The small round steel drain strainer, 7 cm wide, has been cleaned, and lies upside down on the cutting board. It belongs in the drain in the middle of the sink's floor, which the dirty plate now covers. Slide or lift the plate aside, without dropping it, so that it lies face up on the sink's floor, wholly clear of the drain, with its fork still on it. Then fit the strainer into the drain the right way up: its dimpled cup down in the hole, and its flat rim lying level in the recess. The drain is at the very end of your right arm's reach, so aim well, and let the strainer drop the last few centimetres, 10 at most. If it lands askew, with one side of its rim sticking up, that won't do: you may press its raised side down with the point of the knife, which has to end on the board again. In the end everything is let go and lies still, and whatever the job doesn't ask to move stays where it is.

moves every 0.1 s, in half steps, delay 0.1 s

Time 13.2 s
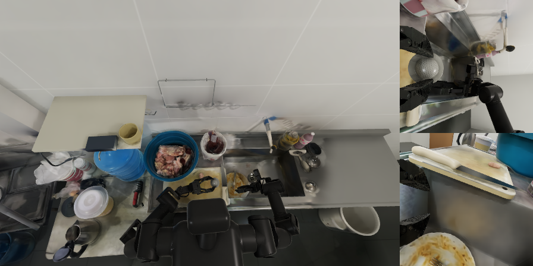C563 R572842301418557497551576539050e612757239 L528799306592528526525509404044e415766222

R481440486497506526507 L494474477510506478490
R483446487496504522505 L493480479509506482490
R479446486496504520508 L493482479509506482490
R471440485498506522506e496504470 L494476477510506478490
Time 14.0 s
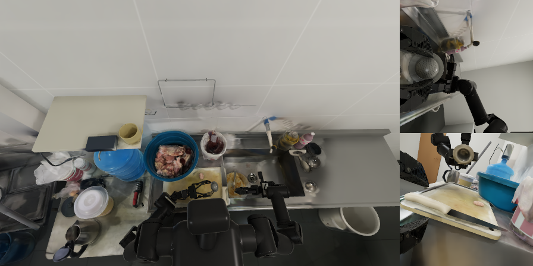C563 R560818295404526502525591532066e612756229 L526788297598495520520518404044e416766219

R477466487498504514500 L502486486504504487490
R477466487498504514506 L501486488504504487490
R467450486496506520506 L499474481509506482490
R459438482497506524505 L500474479510506480490
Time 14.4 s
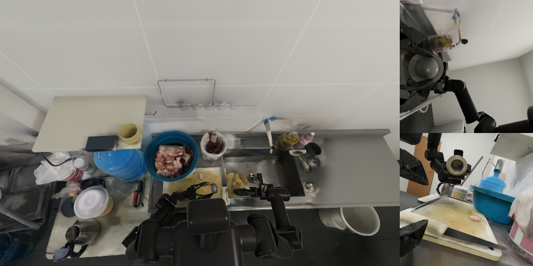C563 R554809293401514505515594530071e611757224 L525784294597483516519521404044e419768219

R475464486498504514500e499496481 L503486488506504487490
R475464486498504514506e499496481 L503484488506504487490
R470454483497504518506 L499474481509506482490
R462442481495506524505 L500472477510506478490
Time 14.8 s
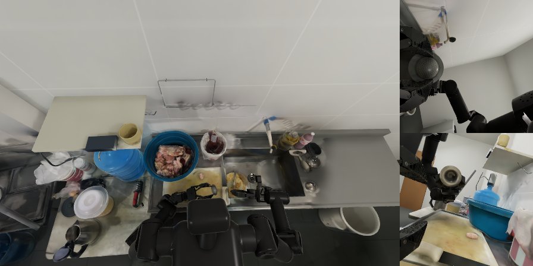C563 R549800290400503507505596528075e610757220 L525780291596473512518524405044e422770220

R476468489498504514500 L503484488506504487490
R476468489498504514506 L504490493502502492490
R466452488498504520506 L501486490505502491490
R459444484497506524505 L502486486505504489490
